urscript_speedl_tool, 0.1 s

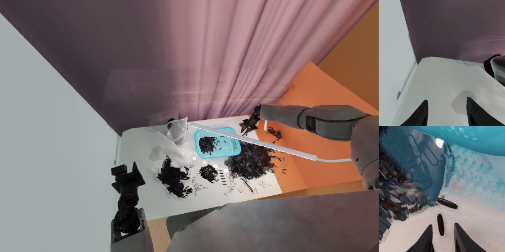R 412 880 476, -30 90 -31, -49 14 86, 22. L -251 584 151, -31 38 87, 94 0 34, 39. Base. Head -26 58. Camera 914, 1 85 52, 100 -1 0

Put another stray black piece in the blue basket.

speedl(in_tool([0.007, 0.003, 0.006, 0.00, 0.00, 0.00]), a=5) # right
rq_move(192) # right
speedl(in_tool([0.000, 0.000, 0.000, 0.00, 0.00, 0.00]), a=5) # left
rq_move(142) # left
set_base([0.000, 0.000, 0.00])
set_head([0.00, 0.00])
